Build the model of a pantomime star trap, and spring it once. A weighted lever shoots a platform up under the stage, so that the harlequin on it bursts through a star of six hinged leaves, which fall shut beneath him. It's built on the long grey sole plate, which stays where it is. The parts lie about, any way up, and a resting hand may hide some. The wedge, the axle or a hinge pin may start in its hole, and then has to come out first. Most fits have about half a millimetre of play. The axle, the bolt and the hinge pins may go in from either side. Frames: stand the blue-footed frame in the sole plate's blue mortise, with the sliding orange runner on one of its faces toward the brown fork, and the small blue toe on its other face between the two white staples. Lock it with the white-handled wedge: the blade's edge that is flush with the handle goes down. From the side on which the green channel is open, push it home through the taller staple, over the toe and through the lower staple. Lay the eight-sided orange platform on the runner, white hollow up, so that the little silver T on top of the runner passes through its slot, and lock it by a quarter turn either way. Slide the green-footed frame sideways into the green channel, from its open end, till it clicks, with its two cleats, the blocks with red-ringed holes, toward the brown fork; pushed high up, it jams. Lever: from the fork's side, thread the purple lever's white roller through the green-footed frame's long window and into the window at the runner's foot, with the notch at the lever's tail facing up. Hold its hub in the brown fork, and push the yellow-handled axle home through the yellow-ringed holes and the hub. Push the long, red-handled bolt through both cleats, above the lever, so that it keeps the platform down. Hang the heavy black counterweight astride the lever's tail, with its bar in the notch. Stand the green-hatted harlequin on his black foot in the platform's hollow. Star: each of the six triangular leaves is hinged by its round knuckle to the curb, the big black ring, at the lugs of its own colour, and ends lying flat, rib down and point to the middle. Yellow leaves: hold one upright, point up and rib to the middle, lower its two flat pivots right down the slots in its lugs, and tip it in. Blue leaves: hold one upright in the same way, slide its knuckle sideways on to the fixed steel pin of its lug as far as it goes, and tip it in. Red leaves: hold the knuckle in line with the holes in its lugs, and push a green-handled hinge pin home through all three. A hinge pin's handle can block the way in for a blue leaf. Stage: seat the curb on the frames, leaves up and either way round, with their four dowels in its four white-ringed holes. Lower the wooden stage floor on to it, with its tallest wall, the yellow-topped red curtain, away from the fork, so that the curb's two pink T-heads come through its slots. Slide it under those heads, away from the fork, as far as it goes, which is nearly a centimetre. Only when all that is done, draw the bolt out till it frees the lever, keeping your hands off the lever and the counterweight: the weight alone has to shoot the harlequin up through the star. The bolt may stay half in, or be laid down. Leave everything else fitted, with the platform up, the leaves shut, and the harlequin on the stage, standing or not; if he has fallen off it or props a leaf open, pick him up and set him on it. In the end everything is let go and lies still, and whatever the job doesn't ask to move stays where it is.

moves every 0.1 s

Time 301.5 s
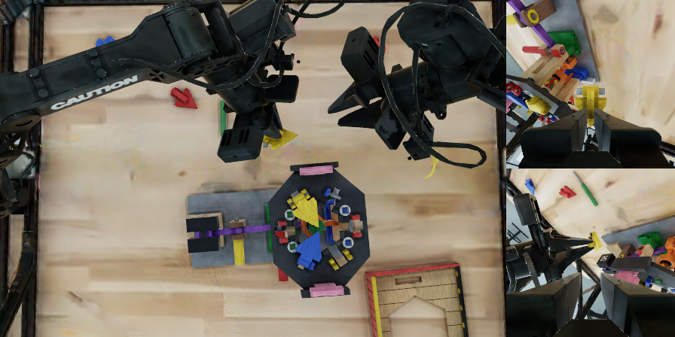C586 R521659277426565483561553441021 L504677273548574453519543588007

L508492503504511489494
L507494503503508491494
L507494502504508492494
L508492503504509490494
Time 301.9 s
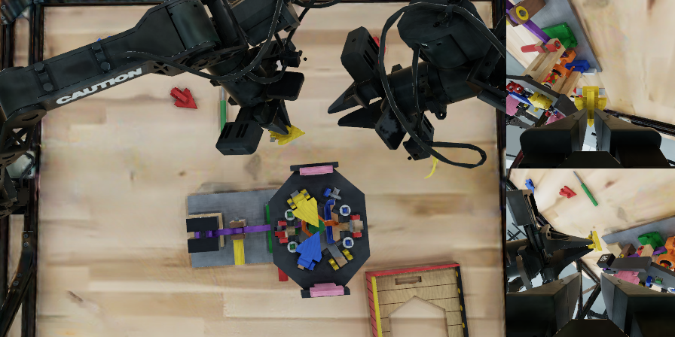C586 R521659277426565483561553441021 L506675275551570450535536587007

L507493503504508491494
L506493503503508492494
L507492503504508491494
L506493503504508491494
